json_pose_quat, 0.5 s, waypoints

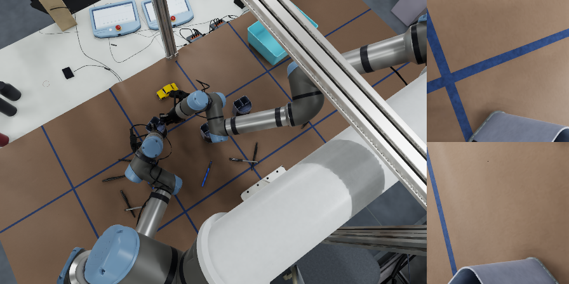R 608 244 103, 32 50 -81, -31 -75 -59, 25. L 578 313 104, 48 -14 -87, 79 -35 50, 26. Camera 61 329 1361, 25 -17 -95, -56 -83 0
{"right": {"position": [0.608, 0.244, 0.103], "rotation": [0.292, -0.929, 0.202, -0.107], "gripper": 0.025}, "left": {"position": [0.578, 0.313, 0.104], "rotation": [0.197, 0.804, 0.535, 0.168], "gripper": 0.026}}

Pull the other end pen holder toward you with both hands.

{"right": {"position": [0.609, 0.247, 0.098], "rotation": [0.292, -0.929, 0.201, -0.107], "gripper": 0.000}, "left": {"position": [0.580, 0.312, 0.099], "rotation": [0.196, 0.802, 0.538, 0.168], "gripper": 0.000}}
